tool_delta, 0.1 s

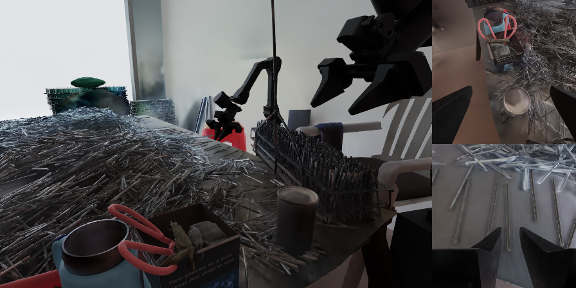R 8 300 1180, -42 72 -55, -79 1 61, 20. L 194 50 418, -72 66 -20, -27 0 96, 86. Camera 332, 0 27 96, 100 0 0

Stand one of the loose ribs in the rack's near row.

R497500504501500500501 L500500500
